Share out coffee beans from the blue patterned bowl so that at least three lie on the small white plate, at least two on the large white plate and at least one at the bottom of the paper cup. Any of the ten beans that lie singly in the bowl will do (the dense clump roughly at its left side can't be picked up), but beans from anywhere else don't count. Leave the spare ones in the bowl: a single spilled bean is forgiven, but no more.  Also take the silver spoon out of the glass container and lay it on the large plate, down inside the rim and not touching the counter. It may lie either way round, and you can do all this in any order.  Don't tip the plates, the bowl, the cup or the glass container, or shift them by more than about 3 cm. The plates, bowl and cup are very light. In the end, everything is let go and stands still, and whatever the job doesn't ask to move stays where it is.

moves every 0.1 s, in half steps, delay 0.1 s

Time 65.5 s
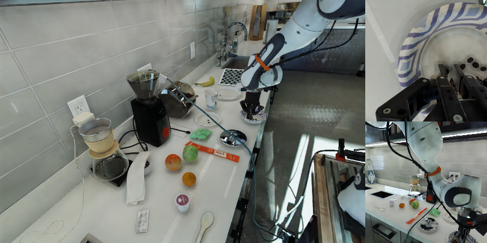C533 R582646472500600500567500426016e609502388

R498504506
R500504502
R500504500
R500504498
R500504498
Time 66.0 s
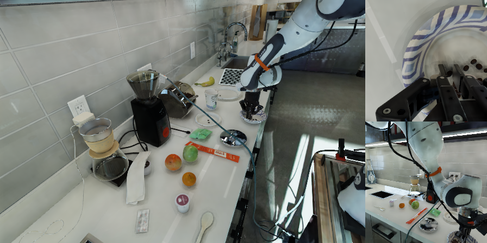C533 R582646473500600500567500426016e609503388

R500504498
R500504498
R500504498
R500504498
R500504498
R500504498
R500504498500500498484
R500502498500500498484
R500502498498500498488
R500502498500500498492
R500494498500500498492
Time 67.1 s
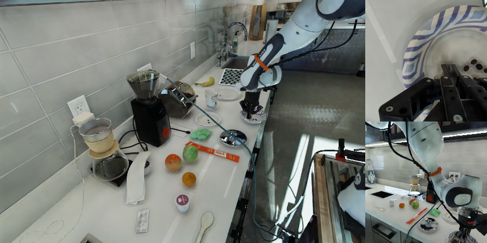C533 R582646473500600500567500426008e609503388

R500488498500500498492
R500466498
R500442500
R495408516506510504492
R493378530512518508492
R488380548514526511492
R488396560513530513492
R487420566513530513492
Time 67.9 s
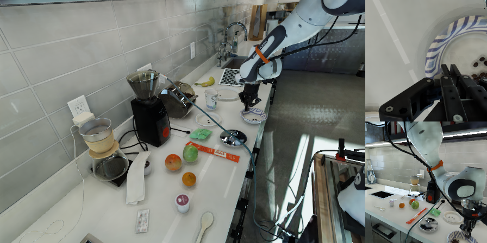C533 R579635481496600507562508422008e610500386

R485448573513530513492
R483468581513530513492
R478482593515530513492
R476490601517530513492
R474494607517532515492
